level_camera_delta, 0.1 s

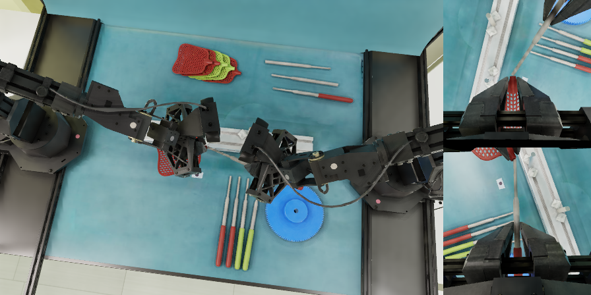R 75 732 179, -51 83 24, 42 -1 91, 8. L -33 730 221, 51 86 8, 16 0 -99, 8. Camera 897, 1 96 29, 100 -1 0

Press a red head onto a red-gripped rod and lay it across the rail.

R503501510501489502492 L500499504500510498492
